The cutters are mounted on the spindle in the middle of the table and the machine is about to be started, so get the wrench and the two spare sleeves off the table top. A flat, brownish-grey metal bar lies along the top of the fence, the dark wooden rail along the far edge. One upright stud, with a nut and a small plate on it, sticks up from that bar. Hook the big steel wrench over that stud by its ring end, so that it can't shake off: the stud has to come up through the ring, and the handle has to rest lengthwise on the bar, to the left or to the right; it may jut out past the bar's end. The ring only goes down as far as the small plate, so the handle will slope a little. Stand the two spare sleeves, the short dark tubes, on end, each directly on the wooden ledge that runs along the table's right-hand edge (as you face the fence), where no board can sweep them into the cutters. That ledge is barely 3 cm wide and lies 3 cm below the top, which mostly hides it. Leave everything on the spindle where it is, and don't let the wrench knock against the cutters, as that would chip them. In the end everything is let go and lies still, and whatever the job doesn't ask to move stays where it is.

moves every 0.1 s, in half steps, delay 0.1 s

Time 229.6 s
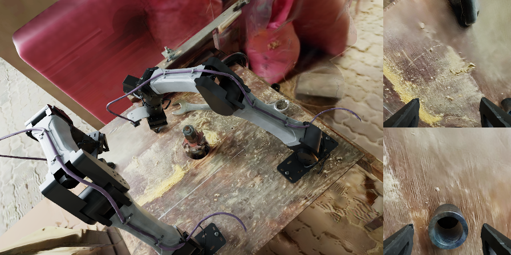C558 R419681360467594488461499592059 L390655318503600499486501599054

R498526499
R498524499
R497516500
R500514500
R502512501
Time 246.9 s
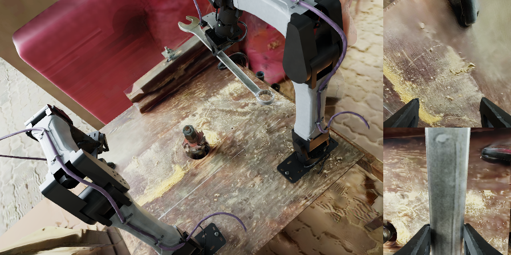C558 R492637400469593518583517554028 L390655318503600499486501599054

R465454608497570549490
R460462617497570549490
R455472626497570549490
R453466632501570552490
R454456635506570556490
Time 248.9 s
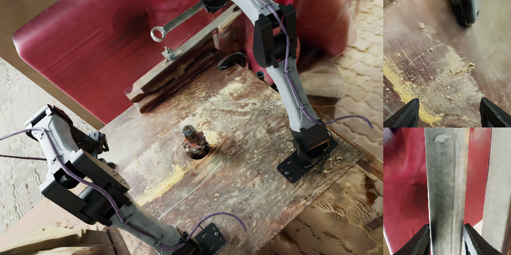C558 R482631463459563566538577449028 L390655318503600499486501599054

R489336578569510529490
R489336571567508528490
R490338567566508527490
R491342562564508526490
R492346561562508524490
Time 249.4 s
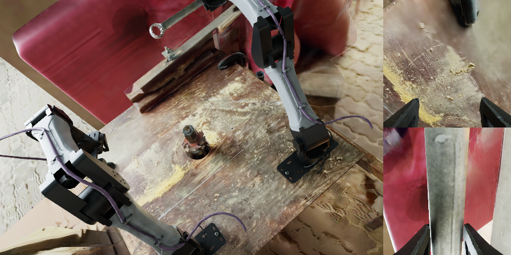C558 R481629465459560568536580451028 L390655318503600499486501599054

R492350561562508524490
R492350561562508524490
R491350559562508524490
R491350559561508526490
R491366562560508525490
R489380565556508522490
R488404570553508520490
R487424574549508519490
R486438576547508518490
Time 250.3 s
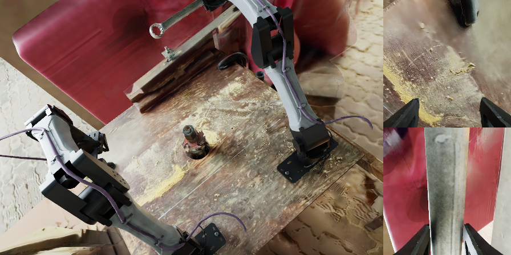C558 R481631466459561568536579450028 L390655318503600499486501599054

R486442578547508518490
R487432577547508518490
R486418576551508520490
R487402574553508520490
R488384572555508521490
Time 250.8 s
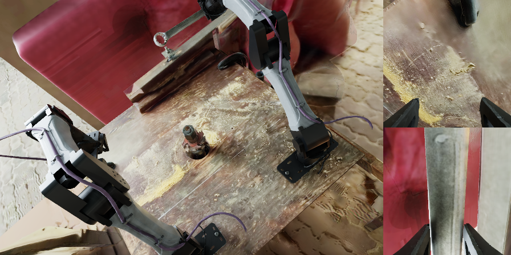C558 R481644467462567564538574445028 L390655318503600499486501599054

R486372571556508522490
R488368570558508524490
R489366568558508524490
R489366565556506522490
R489366565556506522490
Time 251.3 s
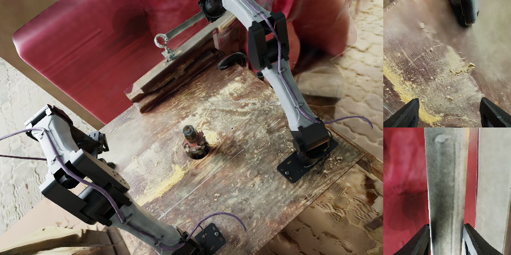C558 R481645468462567564538574445028 L390655318503600499486501599054

R489366565558506521490
R489364565558508521490
R489364565558508521490
R490370567556506522490
R489374565555506521490
R491382565553506520490
R494390565553506517490
R496402566550506514490
R497412564547506512490
R496414566547504512490
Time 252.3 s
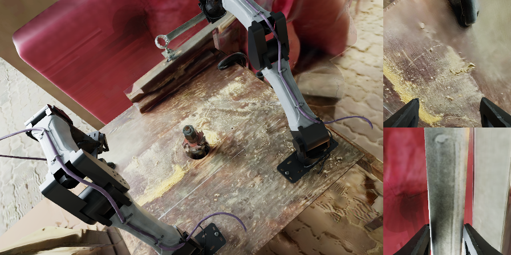C558 R481646468463568563538573444028 L390655318503600499486501599054

R495422567546504514490
R495430567544504512490
R492434568544504512490
R490438567544504512490
R489440568542504511490
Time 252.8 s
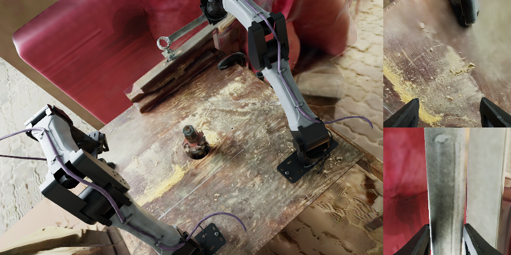C558 R482650468464569562539572442028 L390655318503600499486501599054

R486442568542504511490
R486438571544504512490
R486430571546504514490
R482424570547502515490
R482430570546502514490
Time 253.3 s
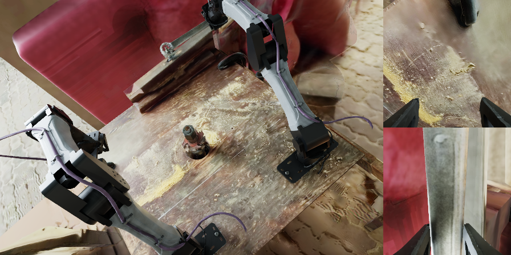C558 R483657468466573559540568439028 L390655318503600499486501599054

R481440572543502514490
R481444572543502514490
R481448572543502514490
R480450566541500513490
R480450566541500513490
R480450566541500513490
R480450566541500513490
R480450566541500513490
R480448566541500513490
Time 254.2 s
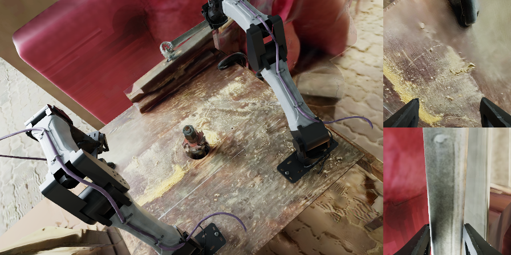C558 R483657470466572561539569440028 L390655318503600499486501599054

R480450561540500511490
R478450556538500510490
R478450556538500510490
R478452556538500510490
R481462549534498509490
R482474542528498507490
R484486536522500505490
R487500528516500503490
R491514521510500503505
R496526515504500501500
R497536510501500498514
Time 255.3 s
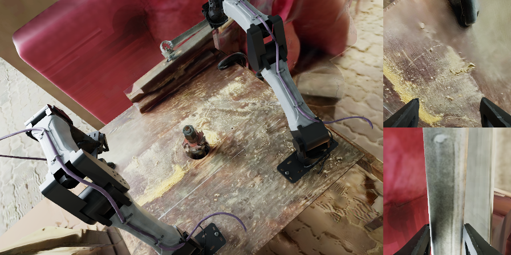C558 R483656471466571561539570440028 L390655318503600499486501599055

R498544506497500497500
R497544503496500499508
R501552498491502495500
R503554497490502497509
R503554497490502497509
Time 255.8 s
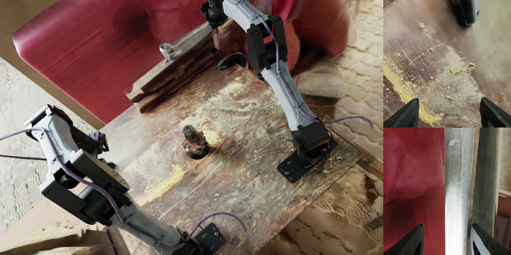C558 R483655471465570563539572442044 L390655318503600499486501599055

R508540486490502497507
R517526473488502496500
R525498456491502495505
R534462445493502497505
R538430443498504499507
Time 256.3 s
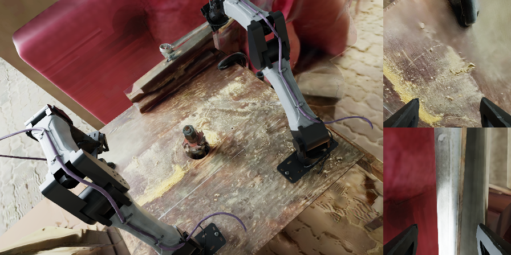C558 R484655468464571561539570441052 L390655318503600499486501599055

R539424444498504499505
R537452448495504496505
R534484451489504494500
R529522457483504492500
R527542463479504491500
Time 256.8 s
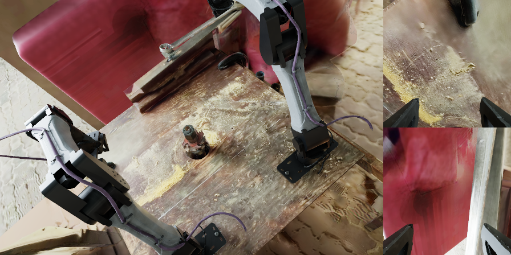C558 R488631461462563568536577448060 L390655318503600499486501599055

R523552468479502491500
R521554471479502491500
R520554475479504491500
R519554477481504492500
R518554478481504492500
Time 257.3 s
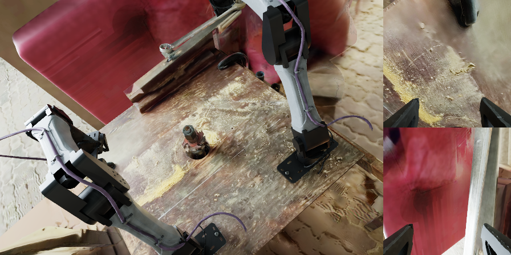C558 R490630459462564567537577447060 L390655318503600499486501599055

R516552480482504493500
R516552480482504493500
R516552480483504492500
R516552480483504492500
R515552481483504492500
R515550481483504492500
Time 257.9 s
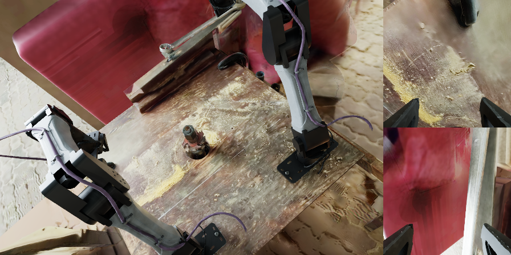C558 R490630458462564566537576447060 L390655318503600499486501599055

R515550481483504492500
R515550481483504492500
R515550481482504493500
R514550483482504493500
R513546484485504493500
R511540486487504494500
R513540487487502494500
